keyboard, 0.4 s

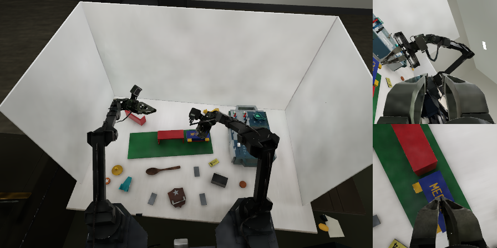R 66 950 623, -42 88 23, 39 -6 92, 0. L -161 808 651, 93 -17 -32, -30 -86 -40, 20. Camera 1059, 0 82 57, 100 -1 0

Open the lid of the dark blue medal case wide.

R> a5 f5 s12 i3 e15 j3
